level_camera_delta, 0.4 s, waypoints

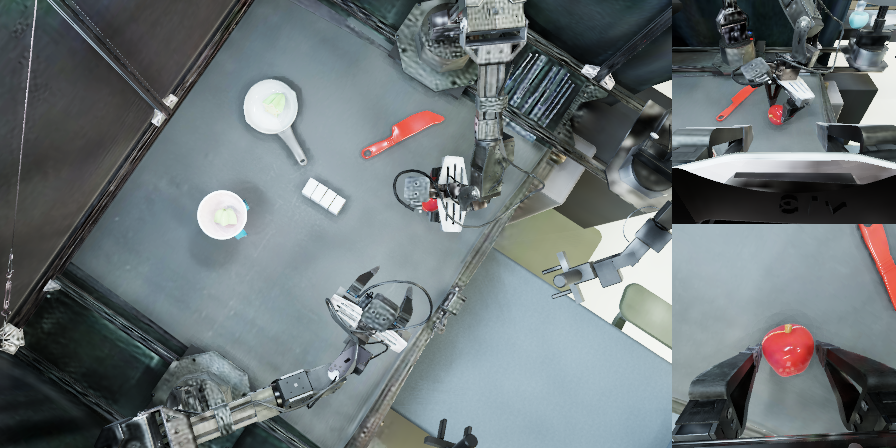R 207 1375 196, -33 94 7, 5 -5 100, 55. L 104 1182 16, 50 47 73, 83 0 -56, 60. Camera 1417, 0 99 10, 100 0 0

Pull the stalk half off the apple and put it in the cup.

R496449499498494504459 L500500500500500500501
